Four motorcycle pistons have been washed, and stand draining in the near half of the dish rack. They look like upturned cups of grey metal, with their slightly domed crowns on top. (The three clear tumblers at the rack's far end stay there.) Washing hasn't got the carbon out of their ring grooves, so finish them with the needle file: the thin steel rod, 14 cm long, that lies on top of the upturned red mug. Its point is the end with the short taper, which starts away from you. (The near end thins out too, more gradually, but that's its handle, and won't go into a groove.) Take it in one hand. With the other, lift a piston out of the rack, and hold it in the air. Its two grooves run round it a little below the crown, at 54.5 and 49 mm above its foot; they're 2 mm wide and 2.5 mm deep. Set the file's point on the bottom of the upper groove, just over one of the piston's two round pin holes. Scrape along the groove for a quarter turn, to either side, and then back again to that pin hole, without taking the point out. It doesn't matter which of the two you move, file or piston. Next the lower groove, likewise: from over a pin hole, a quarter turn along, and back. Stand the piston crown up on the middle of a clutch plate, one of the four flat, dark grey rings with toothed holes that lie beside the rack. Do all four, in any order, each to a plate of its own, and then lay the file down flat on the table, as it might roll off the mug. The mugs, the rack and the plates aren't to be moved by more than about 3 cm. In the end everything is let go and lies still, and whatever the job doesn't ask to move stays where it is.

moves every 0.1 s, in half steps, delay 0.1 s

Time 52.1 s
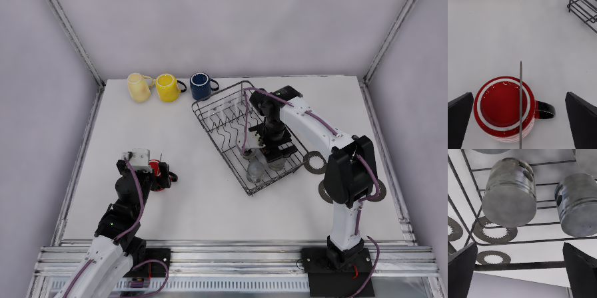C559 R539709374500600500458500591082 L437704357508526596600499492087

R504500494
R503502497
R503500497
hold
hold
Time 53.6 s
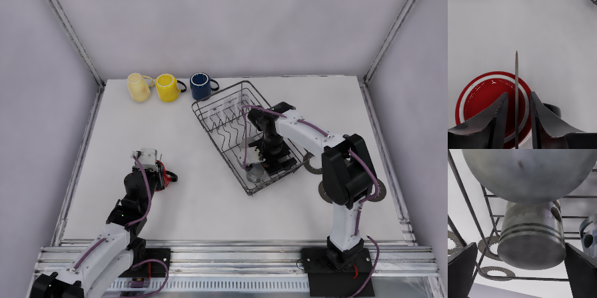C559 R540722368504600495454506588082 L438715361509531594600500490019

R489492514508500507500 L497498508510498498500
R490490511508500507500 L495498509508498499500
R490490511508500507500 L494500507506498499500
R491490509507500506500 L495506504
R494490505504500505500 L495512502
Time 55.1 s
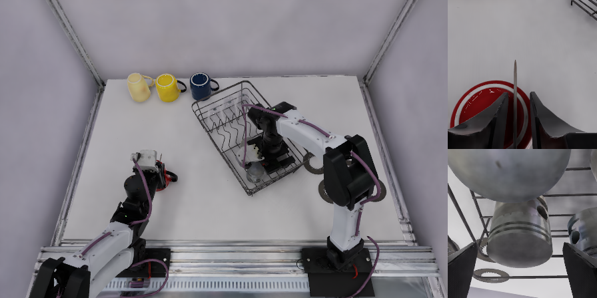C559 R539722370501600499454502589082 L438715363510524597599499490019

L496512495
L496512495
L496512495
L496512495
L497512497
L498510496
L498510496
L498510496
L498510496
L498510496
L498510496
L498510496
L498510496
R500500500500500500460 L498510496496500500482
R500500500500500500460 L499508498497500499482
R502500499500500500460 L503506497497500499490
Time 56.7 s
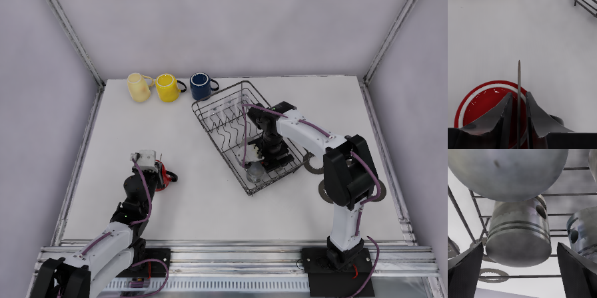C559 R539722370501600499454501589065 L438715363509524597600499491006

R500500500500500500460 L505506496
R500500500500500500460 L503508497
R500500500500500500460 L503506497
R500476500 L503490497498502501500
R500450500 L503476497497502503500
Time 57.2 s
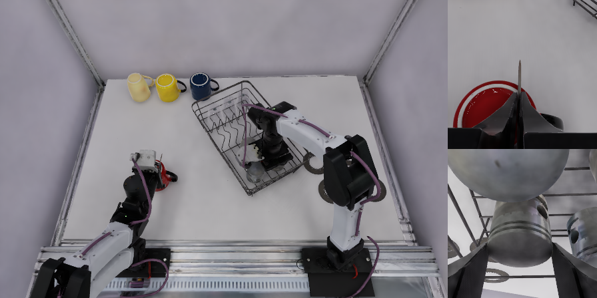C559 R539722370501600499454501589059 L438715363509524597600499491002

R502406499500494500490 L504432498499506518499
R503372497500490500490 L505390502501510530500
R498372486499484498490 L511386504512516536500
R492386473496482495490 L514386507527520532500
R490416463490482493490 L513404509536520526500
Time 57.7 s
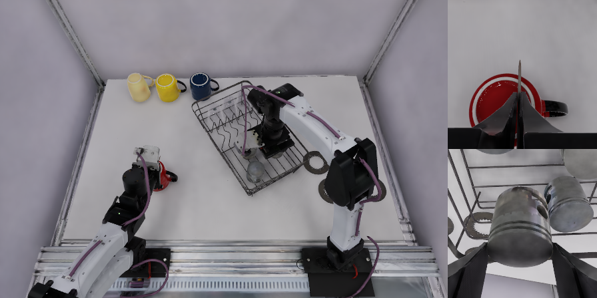C559 R536703374497600504450495586059 L437711360509535593598512485002

R469454455490478492490 L517410512541522519500
R449488455491478491490 L524410513548524514499
R430516452491476491490 L529414511550528513500
R446520467492482493490 L529408515548524505500
R444514477498484496490 L531396521554526502499
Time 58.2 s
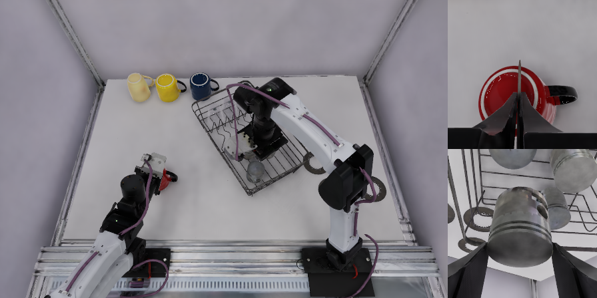C559 R526693366498600502436497577059 L437712357515533593592529475002

R441506481501486497490 L531388521558526502499
R428506477504484498490 L531390519561528503499
R441508481501486497490 L529386520557524500499
R440516479501488497490 L528384518559524500500
R441516481501488497490 L529382515560526501500
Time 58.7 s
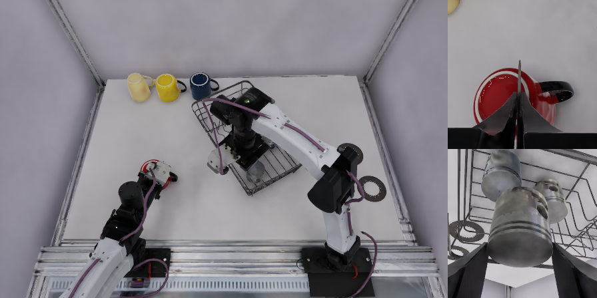C559 R512693360496600502426496567059 L439713356524528593586538466002

R428518477504486498490 L530384513563528504499
R443516482503490497490 L526386514558524502499
R440524479503490497490 L527384512561526503499
R439528481503492497490 L528382509561528503500
R430532481503492497490 L529382507564530506499
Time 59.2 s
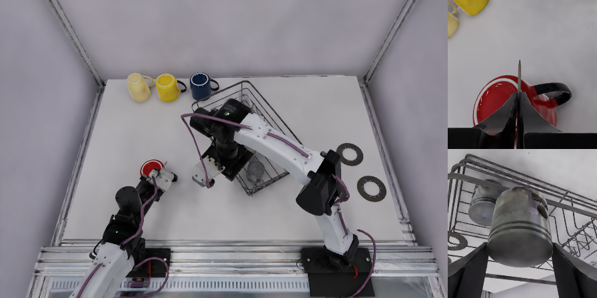C559 R500695355495600502419495558059 L441712356534521592579546460002

R445528485505494496490 L528392505557526505499
R441528481505494498490 L530402498551530510499
R468518492 L526408499546524505500
R480510505506504499490 L521412502543518503499
R492510512504506498490 L519422503538514501499
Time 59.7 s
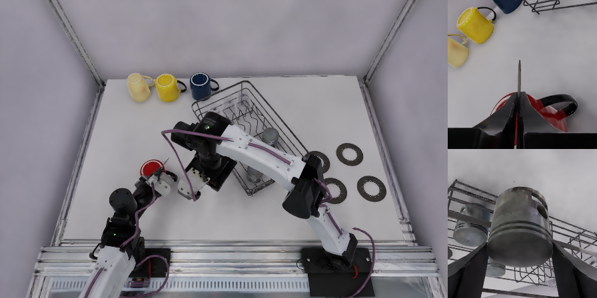C559 R488699349495600502414495551059 L443707355543513589572555457002

R498508514504506498490 L515424504536510497499
R498508514504506498490 L513424505536508497499
R501510513503506497490 L511424504535506495499
R501510513504506498490 L507426506533504496499
R500506511504506498490 L507430506531504497499
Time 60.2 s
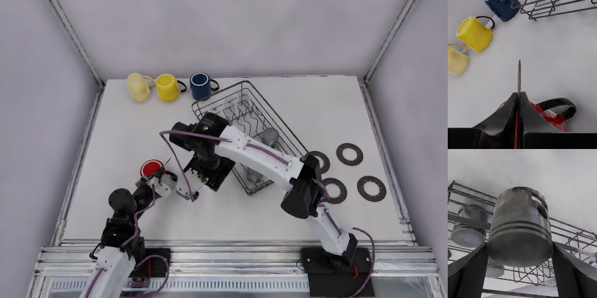C559 R488700350496600502415495552059 L445705355547511588569557456002

R501502508 L505442506525502497499
R502502505 L502452505521500497499
L500462504516500497499
L499472503512500497499
L501482502508500499500
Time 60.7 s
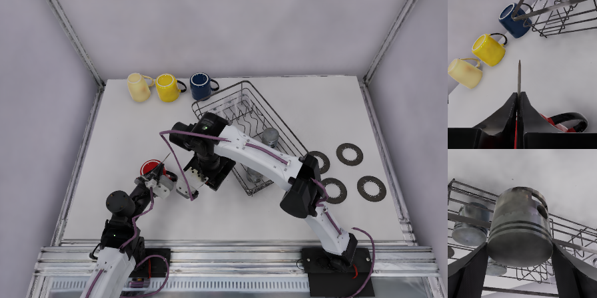C559 R488700351497600504416495554059 L445699356548501588569561461002

L498490501
L498498501
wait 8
R483504492500496500490 L503500497503506507499
R485504491 L503500497503506507499
R485502491 L505500496503506507499
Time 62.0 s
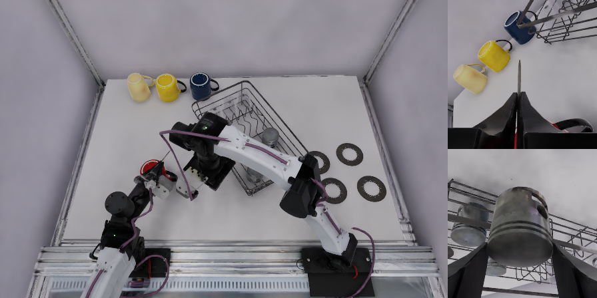C559 R488701351497600504416495554059 L445697356549498587569562463002

R490494493 L505502496502506504499
R490486493 L505502498
R491484495 L505504498
R491484495 L504504498
R494486496 L504504498
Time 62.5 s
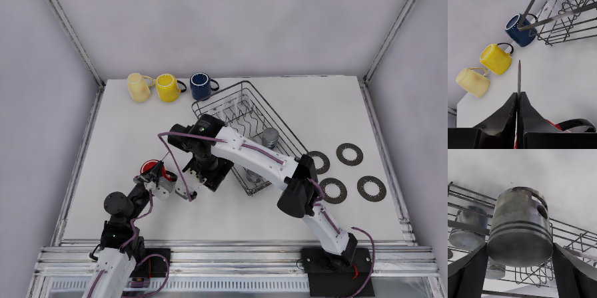C559 R487702351497600503416496554059 L446696356550498586567564463002

R497492497 L502504499
R501496497
hold
hold
hold
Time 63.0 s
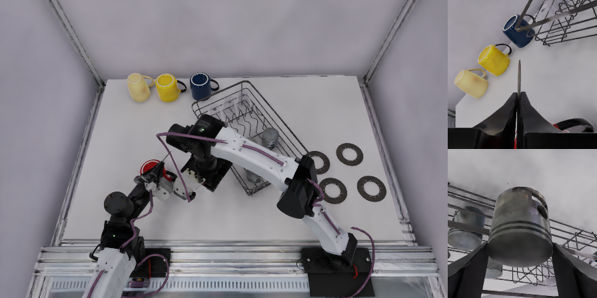C559 R486701351496600504415495553059 L446697355551498586566564462002

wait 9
R504486498502500505490
R505476498505500511490
R519460498504500509490
R530444498501500508490
R541452508500500504490 L527490507510510507499
R552468514500500500490 L558482516519520513499
R550480515 L559478515522520514499
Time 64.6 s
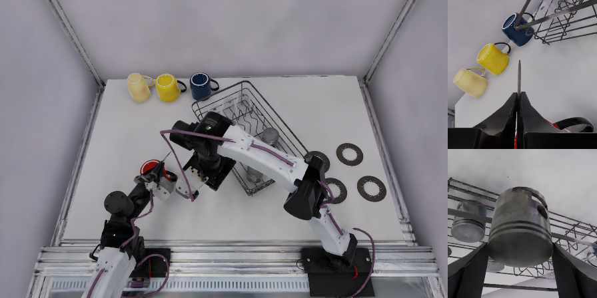C559 R488696350492600506416490553059 L447698356553500585565565460002

R558490516496500495490 L567456518535524515499
R558496516495498494490 L564424521550522515499
R550502513495496494490 L551416521551518510499
R557504514495496494490 L566418521551522512499
R559502513495496494490 L572402524557524509500
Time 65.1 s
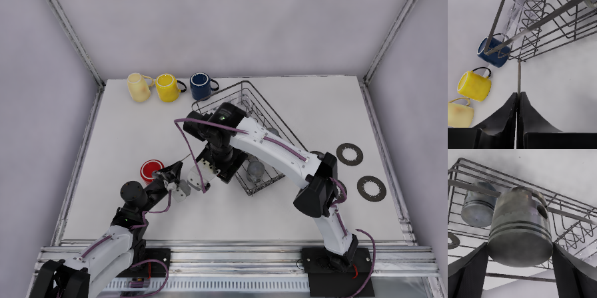C559 R497694354495600506417492556059 L460703359567507574548573451002

R548500509496496495490 L563398522555522506499
R552498514496496495490 L567410513554526508499
R558500516496496495490 L567428498553530511500
R567504518492496493490 L579428491557538514499
R573504520493498494490 L588438487556544517499
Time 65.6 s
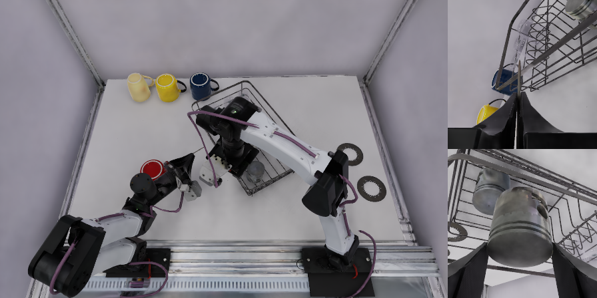C559 R506694357498600504417496556059 L471699362576501565533585460002

R573504520493496494490 L587442485558544516499
R573508515493496494490 L587444483558544518499
R567510513495494498490 L586450481556544517499
R560514512497494497490 L579452480551540516499
R546514510497492499490 L564458482543534513499
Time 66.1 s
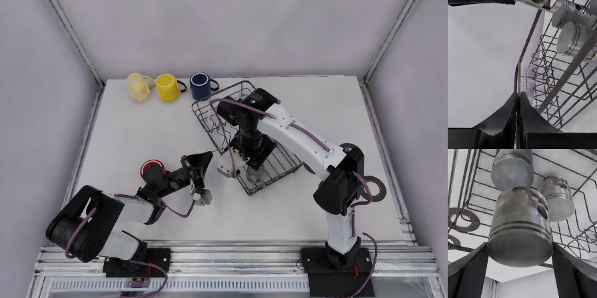C559 R519694361501600502419500558059 L486696362590499544513596475002

R523510507498492501490 L555468482536530512499
R507510506498492501490 L547480483527526512499
R499510503498494501490 L544490485520522511499
R500510500 L540492486518520510499
R499512498 L536492488515518509499
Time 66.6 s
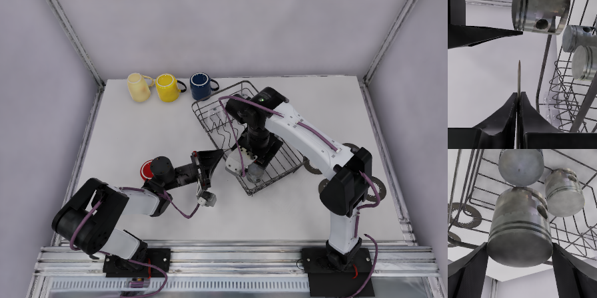C559 R522694363501600502418499557059 L494692360595499530503600492002

R499512498 L531492490514516507499
R493512499 L525490491511512504499
R488512497 L517490490507510501499
R488512497 L516490491504508500499
R488512499 L514488492504506500499
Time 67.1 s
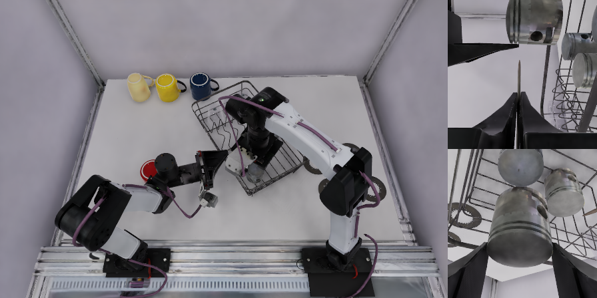C559 R522694363501600502418499557059 L497693360597502525499600497002

R492512501 L515488493502506499500
R493512503 L511488495
R495512502 L505490498
R495510502 L501494497
R495510502 L499496498
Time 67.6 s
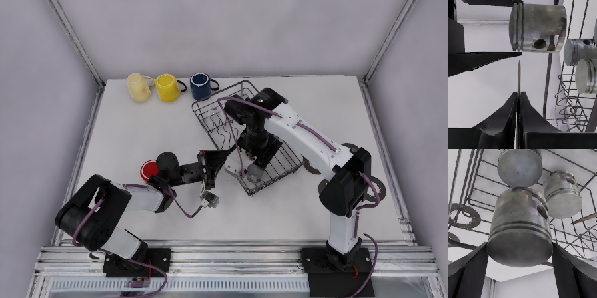C559 R522694362501600502417499556059 L499692359597502523499600498002

R495508502 L499494498
R496504502 L499494498
L499494498
L500494500
hold
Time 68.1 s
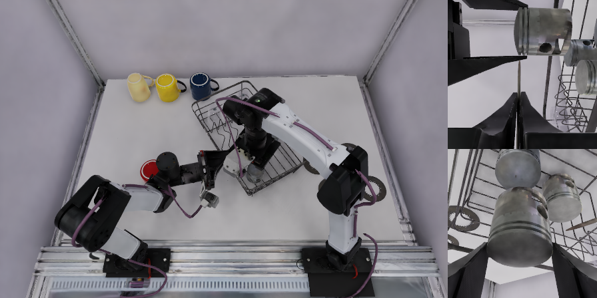C559 R521696363501600501417500556059 L499692359597502523499600498002

hold
hold
R501500497 L500504500486500498499
R498500496500502500490 L500508500471500493499
R498500495500504500490 L502508499471500493499
R497500493500508500490 L503508497475500494499
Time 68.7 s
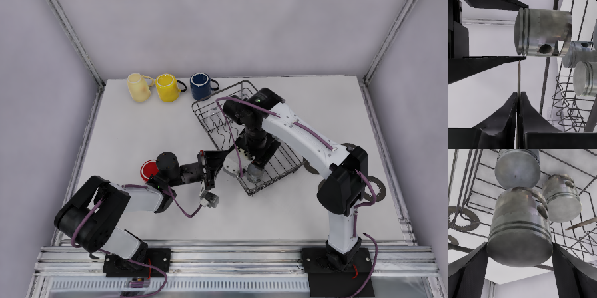C559 R521696363501600501417500556059 L499692359597502522500600492002

R495500489500510500490 L506504493485502496499
R494500487500514500490 L507502492490502498499
R493500485500514500490 L507502492495502498499
R493500485500512500490 L507500492
R493500485500510500490 L506500495497502499499
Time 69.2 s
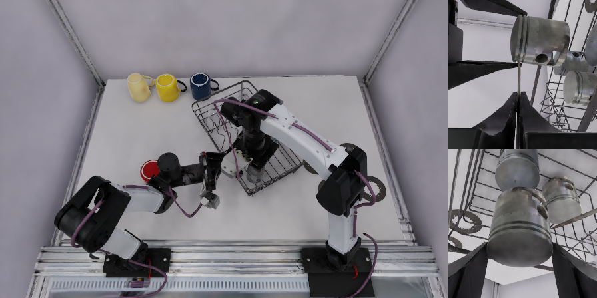C559 R520696361501600501419500559059 L500693357598502520501599485002

R494500487500510500490 L505500496
R495500489500508500490
R496500491500508500490 L502500499
R496500491500506500490
R499500494 L500500500500500500499
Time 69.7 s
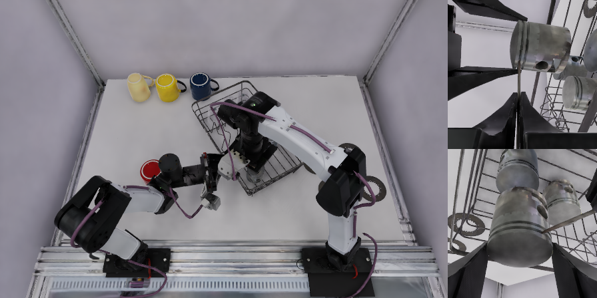C559 R518696360501600501421500561059 L501693356598502519501599485002

R499500494 L499498503504500500499
R498500495 L500498500507500501499
R498500495 L500496500512500501499
R498500495 L500496500514500502499
R498500495 L500496500514500502499
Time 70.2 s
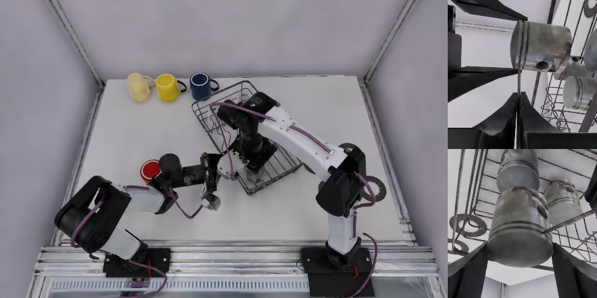C559 R519696359501600501422500562059 L501693356598502519501599486002

R498500495 L500494500516500502499
R498500495 L500496500512500501499
R496500495 L500496500512500501499
R498500495 L500498500502500499499
R498500495 L500500500495500498499
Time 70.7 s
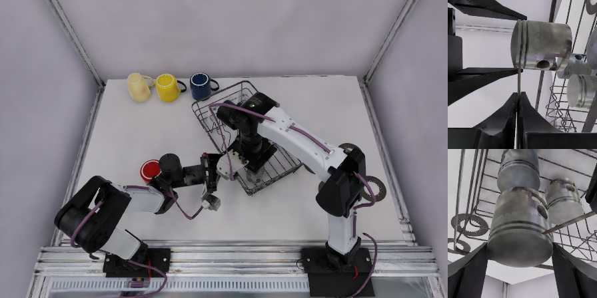C559 R519696359501600501423500563059 L501692356598502519500600490002

R498500495 L500500500492500497499
R498500495 L500500500495500498499
R498500496
hold
hold
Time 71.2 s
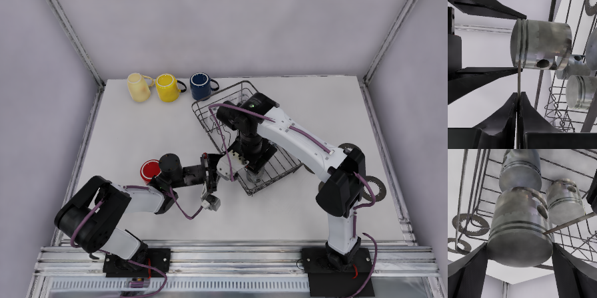C559 R519696359502600501422501563059 L501692356598502518500599489002

hold
hold
R503500497499510503490
R505500498499518503490
R508500494499532503490 L502498499
R509500491499540503490 L505498496
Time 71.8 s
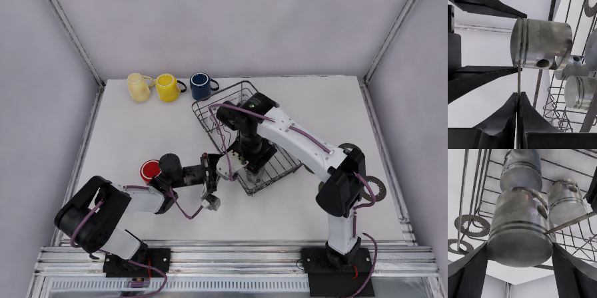C559 R519696358502600500424501566059 L501693356598502518501599487002

R513500490501552502490 L507498492502502499499
R515500489500558500490 L510498489
R515500489500564500490 L511498486502504499499
R517500490502566499490 L513498485502506499499
R516500493502568499490 L510498484502506499499
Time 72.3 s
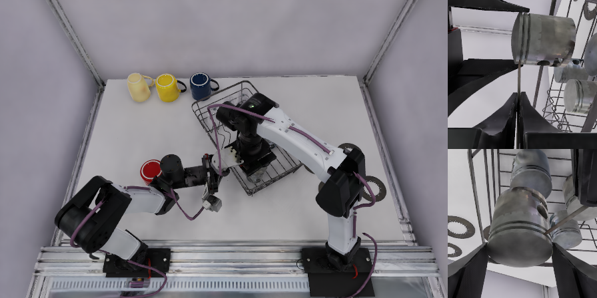C559 R520696355501600499446502584059 L502693355598502518501599487002

R517500494504568498490 L512498483502506499499
R518498496504568498490 L512498483502508499499
R519498498505568498490 L511498482503508501499
R518500501505570498490 L511498482504508500499
R519498503505570498490 L511498482504508500499
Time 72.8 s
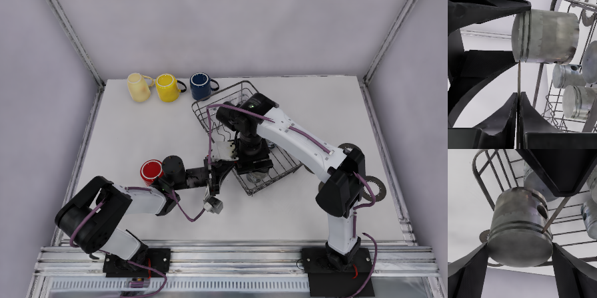C559 R521696351500600497478503598059 L504693353599502516500599486002

R520498506505570498490 L511498482504508500499
R520500506505570498490 L511498482504508500499
R520500511507572497490 L510498482504508500499
R521500512507572497490 L510498482504508500500
R522500514506574495490 L510498482504508500499
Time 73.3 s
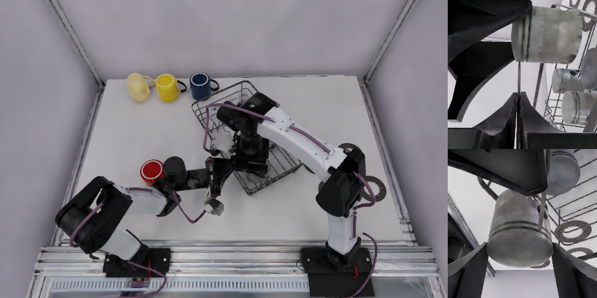C559 R521696348499600496514504599059 L505693351599502514500599486002

R523500516506574495490 L509498485504508500499
R523500518506572495490 L509498485504508500499
R522500521508572494490 L509498485504508500499
R522500521508570494490 L507498486504506500499
R521500521508570494490 L507498486504506500499
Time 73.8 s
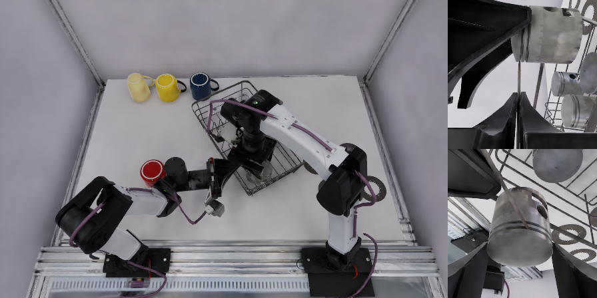C559 R522696347498600496549504587059 L506693350599502513500599486002

R521500523508568494490 L505498487504506500499
R522500525508566494490 L505498487504506500499
R522500525508560494490 L505498487504506500499
R520500526508554494490 L504498489504506500499
R523500527508538494490 L504498489503506501499
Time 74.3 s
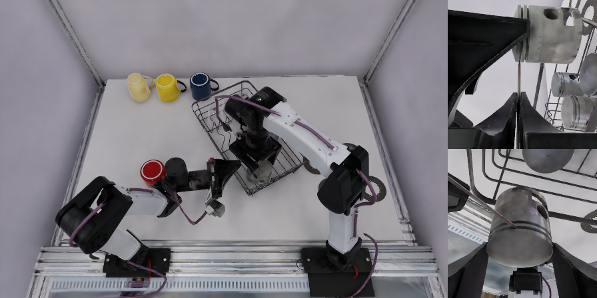C559 R522696346498600496575504566059 L506693350599502513500599487002

R524500529508524494490 L504498489502506499499
R524500529508514494490 L504500489502506499499
R524502529510510493490 L502500490
R522502530510510493490 L502500490
R520502530510510493490 L501500493
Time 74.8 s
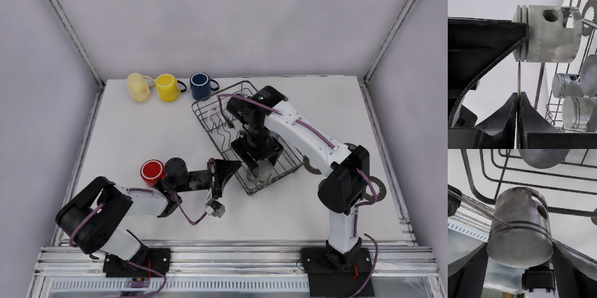C559 R523696346498600495580505560059 L506692350599502512500599487002

R520502530511510495490 L501500493
R518502529511508495490 L502500495
R511502524511506495490
R503502516508502499490
R498500505 L496500506
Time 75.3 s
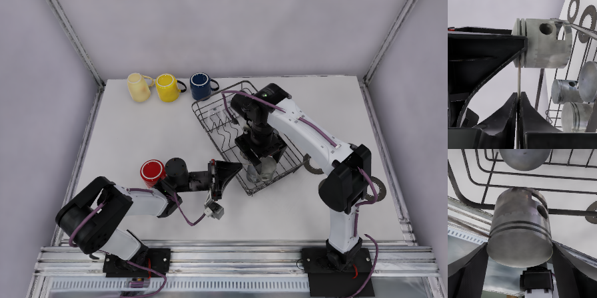C559 R525696349500600498583501556059 L507692348600502508499599487002

L496500511
R498500495 L496498511500494500500
R499500494 L496500511500494500500
R499500492 L496500511500494500500
R499500492 L496500511500494500500
R499500494 L496500511500494500500
R499500494 L497500508
R500500496 L499500507
R500500496 L498500505
R502500495 L498500505
R502500495 L498500505
R500500496 L498500505
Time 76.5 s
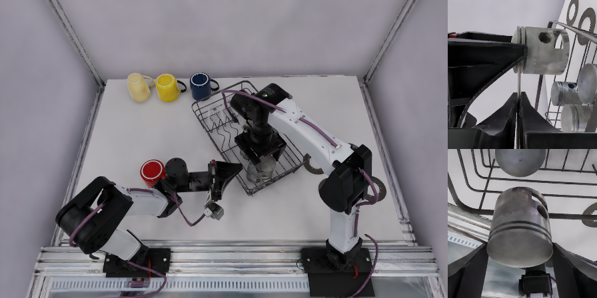C559 R525696351500600501583499556059 L507692347600502507499599487001

R502500495 L500498504
R502500495
R502500495
R500500496
R501500497497492499490 L499500503497500499500
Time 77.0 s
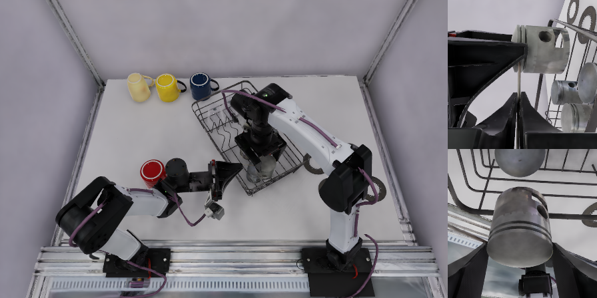C559 R525696351500600501583499556059 L507693348600502508499599487001

R502500499499482498490 L499502503493500499500
R500500500500470500490 L497502503493498499500
R502500499499460498490 L499502503493500499500
R500500500501450497490 L497502503
R500500500501442497490 L496502502
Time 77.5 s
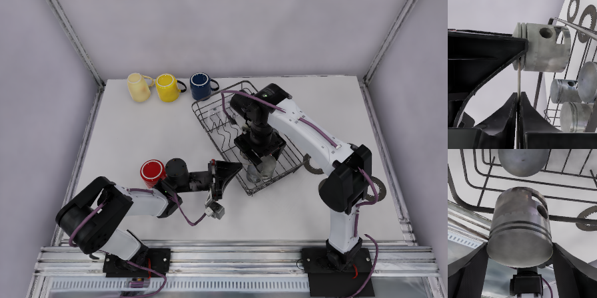C559 R525696351499600500577500564059 L507692348600501510500599486002

R499500503501436497490 L497502503498500501499
R499500503501434497490 L495502504
R498500505501434497490 L494502505
R496500506501434497490 L494502505
R496500506501434497490 L493502508498498501500
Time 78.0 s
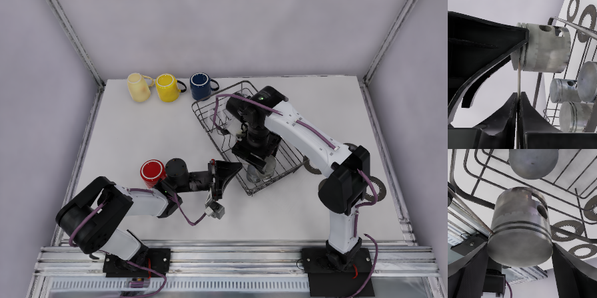C559 R525696351500600500551500586059 L507693348599501510500599485002

R494500507501434497490 L493502508
R495500509501434497490 L493502508
R493500510501434497490 L491502509
R492500510501432497490 L491502509498498501500
R492500510501432497490 L491502509
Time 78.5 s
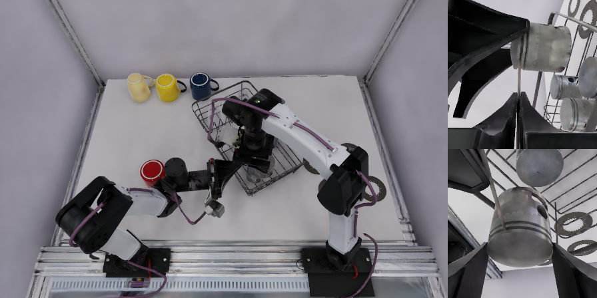C559 R524696352500600500517500599059 L506693350599501512500599485001

R491500513501432497490 L491502509
R488500512501432497490 L489502509498498501500
R489500514501432497490 L489502509
R489500514501432497490 L491502509
R487500515501432497490 L489502509498498501500
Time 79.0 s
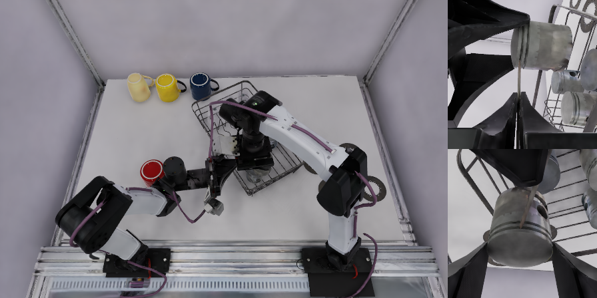C559 R523696354500600500481500598059 L505692352599501514501599485001

R487500515501430497490 L487502510
R485500516501430497490 L487502510498498501500
R485500516502430499490 L487502510
R486500517501432497490 L489502509498498501500
R485500516501432497490 L487502510
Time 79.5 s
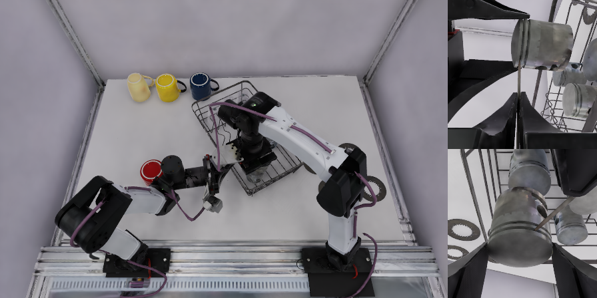C559 R521696357500600500446500584059 L503692354598501517501599485001

R487500515502438499490 L489502509498498501500
R487500515502444499490 L489502509
R492500510502462499490 L492502506
R494500507502478499490 L493502503
R495500504502488499490 L496502500
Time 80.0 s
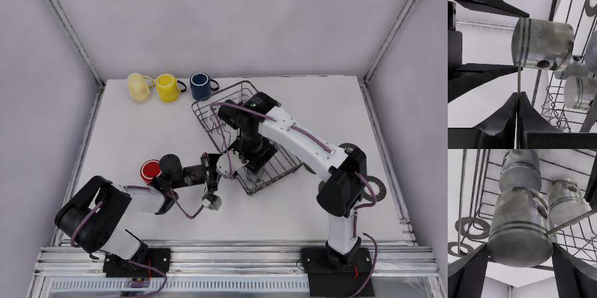C559 R519696359500600500424500565059 L501692356598501520502599485001

R497500503502492499490
R499500503502494499490
hold
hold
hold
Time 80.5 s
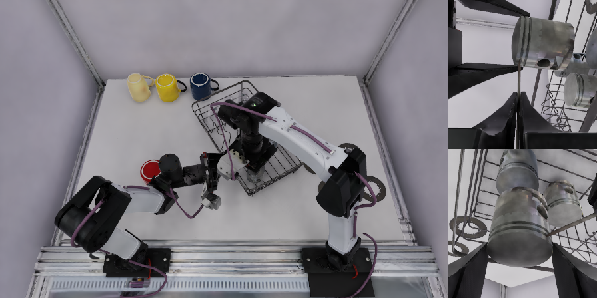C559 R518696359500600501422499563059 L501693357598501521502599485001

L500502496
L503502497
L503500497
L503500497
hold
